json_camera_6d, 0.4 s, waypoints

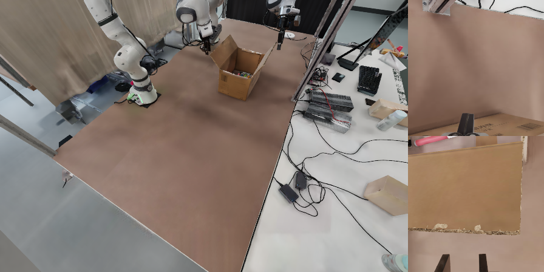R 28 -589 1127, 16 34 93, -48 85 -23, 30. L 511 -601 1105, -7 94 33, -47 26 -84, 0. Camera 849, -1 -58 -82
{"right": {"position": [0.028, -0.589, 1.127], "rotation": [0.863, 0.409, -0.295, -0.480, 0.847, -0.230], "gripper": 0.030}, "left": {"position": [0.511, -0.601, 1.105], "rotation": [0.878, 0.218, -0.425, -0.472, 0.258, -0.843], "gripper": 0.000}}

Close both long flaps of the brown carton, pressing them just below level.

{"right": {"position": [0.027, -0.586, 1.134], "rotation": [0.876, 0.387, -0.287, -0.455, 0.860, -0.229], "gripper": 0.030}, "left": {"position": [0.514, -0.595, 1.102], "rotation": [0.885, 0.206, -0.417, -0.462, 0.277, -0.843], "gripper": 0.000}}
